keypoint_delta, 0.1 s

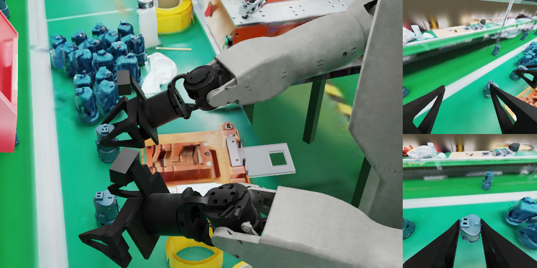R -179 693 750, -90 41 -15, -16 1 99, 39. L -144 613 494, -88 37 31, 34 0 94, 89. Camera 755, 0 68 73, 100 0 0

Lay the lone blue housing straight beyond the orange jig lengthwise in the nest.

R501451501512519499511522484 L501502501
